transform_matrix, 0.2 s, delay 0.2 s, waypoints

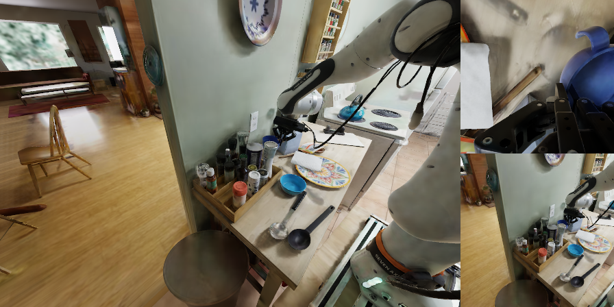R 569 -206 107, 12 4 -99, 89 43 13, 6. Camera 107 482 568, 67 -48 -57, -59 -81 0
matrix: -0.433 0.893 0.121 0.569 0.901 0.431 0.043 -0.206 -0.014 0.128 -0.992 0.107; gripper: 0.006

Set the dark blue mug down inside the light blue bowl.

matrix: -0.702 0.705 0.096 0.512 0.712 0.696 0.094 -0.192 0.000 0.135 -0.991 0.123; gripper: 0.000
